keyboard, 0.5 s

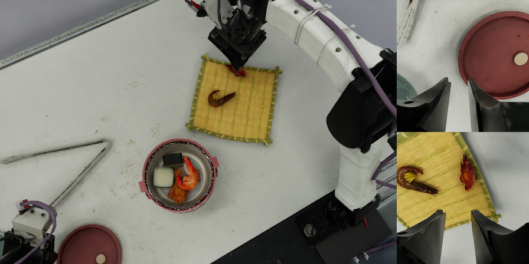R 110 668 371, -16 98 11, 62 1 78, 31. L -311 699 -74, 13 90 41, 96 -1 -27, 22. Camera 775, 1 96 27, 100 -1 0

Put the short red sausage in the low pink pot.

R> d2 f3 w3 q1 x1 L> x1
